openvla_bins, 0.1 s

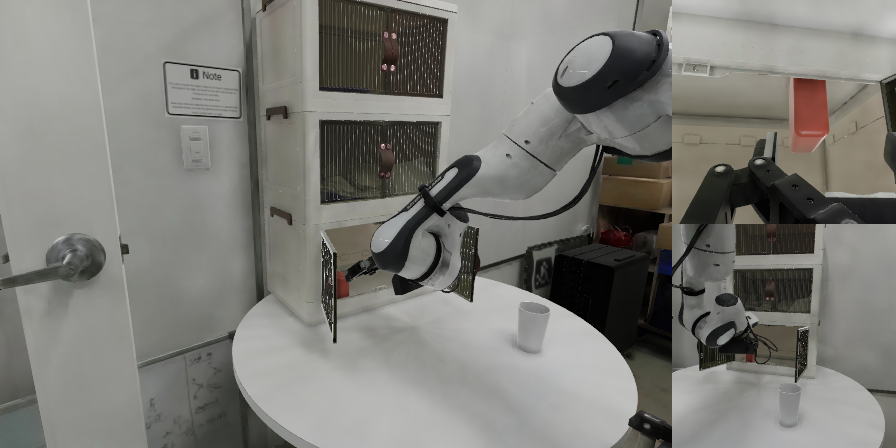R 58 131 995, -51 47 72, -76 15 -63, 77. Camera 486, 0 -97 -23

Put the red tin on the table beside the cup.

123 131 135 129 124 128 226
